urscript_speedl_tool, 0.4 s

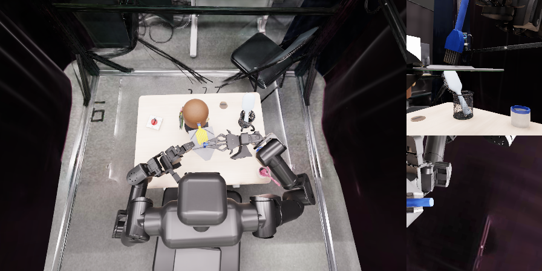R 32 928 289, -99 6 -10, -11 -26 96, 9. L -46 1070 331, 84 0 54, 0 100 1, 2. Camera 1270, 1 94 33, 100 -1 0

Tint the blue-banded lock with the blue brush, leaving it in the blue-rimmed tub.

speedl(in_tool([0.053, 0.014, -0.003, 0.00, 0.00, 0.00]), a=5) # right
rq_move(255) # right
speedl(in_tool([-0.006, -0.002, -0.001, 0.00, -0.02, 0.00]), a=5) # left
rq_move(255) # left
